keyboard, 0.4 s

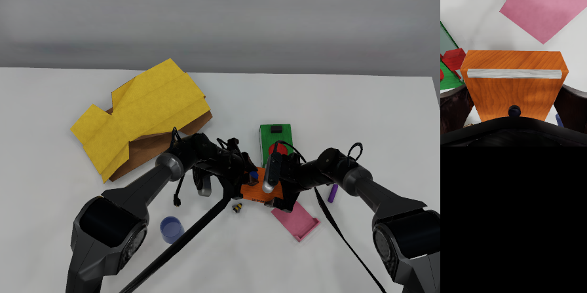R 143 986 332, -47 88 10, -21 0 -98, 85. L 86 937 344, 62 78 2, 5 -1 -100, 24. Camera 1065, 1 91 41, 100 -1 0

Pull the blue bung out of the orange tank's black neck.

R> a1 r2 s1 x41 L> a1 f2 s1 x24
